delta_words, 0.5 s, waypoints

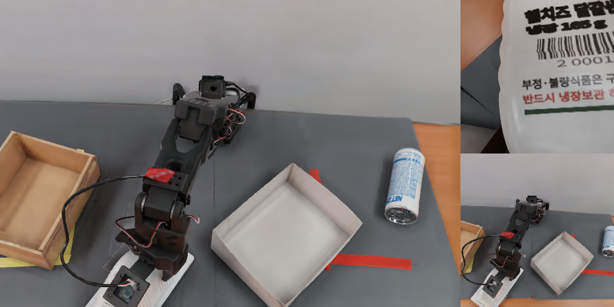R -48 620 218, -3 99 -15, -83 6 55, 77. Camera 686, 8 83 56, 100 -9 0

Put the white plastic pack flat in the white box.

R left 2 near 1 cw 1 close 47
